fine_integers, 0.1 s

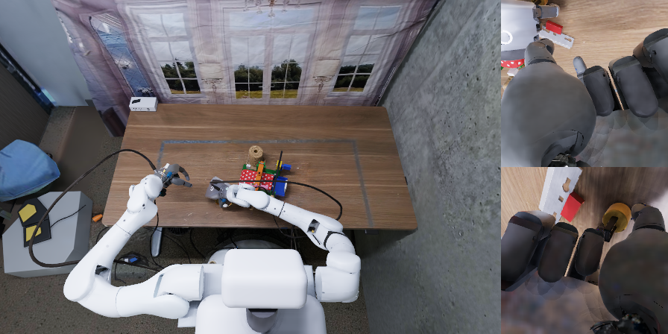R 435 179 20, 20 -17 -97, -68 -73 -1, 42, tips -70 -134 235, -65 -185 235, -26 -135 139, -12 -143 129, 5 -151 122. L 448 291 181, -18 -41 -89, 82 44 -37, 31, tips -70 148 218, -69 189 219, -32 147 125, -13 153 117, 9 153 118. Camera -107 31 1335, 48 0 -88, 1 -100 1
43525,17948,2029,28188,-11062,3771,4213,-6966,-13449,23457,-6526,-18532,23461,-2595,-13485,13879,-1173,-14348,12880,541,-15087,12245,44769,29139,18075,14692,26323,-7142,3137,-6951,14801,21843,-6945,18939,21858,-3156,14682,12492,-1300,15333,11692,873,15271,11842

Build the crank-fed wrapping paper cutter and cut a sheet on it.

43531,17761,1598,28191,-11064,3878,0,-6549,-14162,23309,-6209,-17775,23304,-2596,-13485,13878,-1179,-14360,12867,541,-15088,12244,44766,29139,18067,14694,26328,-7149,3020,-6996,14712,21857,-6946,18943,21858,-3159,14688,12482,-1300,15334,11692,873,15271,11842
